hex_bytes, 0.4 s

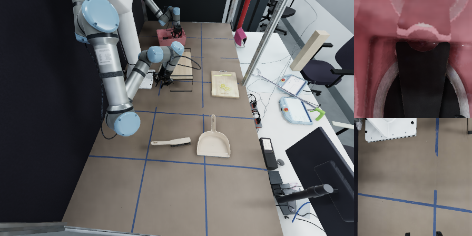R -129 738 771, -43 90 1, 90 43 -3, 36. L -8 988 1831, 0 100 -1, -97 0 -25, 40. Camera 1014, -1 83 56, 100 1 0

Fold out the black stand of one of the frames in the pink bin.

80080080080080080095A80E8007F7801809803FD5
